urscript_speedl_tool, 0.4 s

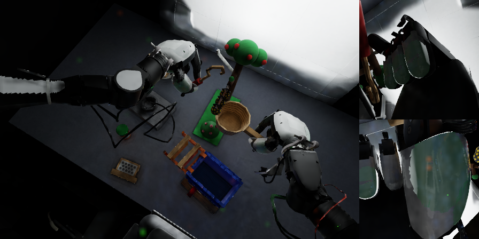R 215 636 202, -66 64 39, -56 -7 -83, 16, tips 35 92 71, 35 51 76, 22 75 8, 38 73 -4, 53 71 -16. L 45 558 331, 76 61 -21, 27 -1 96, 15, tips 28 -93 77, 26 -51 79, 19 -74 16, 36 -73 4, 52 -73 -8. Camera 740, 0 93 37, 100 0 0

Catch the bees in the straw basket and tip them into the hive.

speedl(in_tool([-0.026, 0.017, 0.098, -0.19, -0.05, -0.36]), a=5) # right
rq_move(255) # right
set_thumb([0.000, 0.000, 0.000]) # right
set_index([0.000, 0.000, 0.000]) # right
set_middle([0.000, 0.000, 0.000]) # right
set_ring([0.000, 0.000, 0.000]) # right
set_little([0.000, 0.000, 0.000]) # right
speedl(in_tool([0.000, 0.000, 0.000, 0.00, 0.00, 0.00]), a=5) # left
rq_move(255) # left
set_thumb([0.000, 0.000, 0.000]) # left
set_index([0.000, 0.000, 0.000]) # left
set_middle([0.000, 0.000, 0.000]) # left
set_ring([0.000, 0.000, 0.000]) # left
set_little([0.000, 0.000, 0.000]) # left
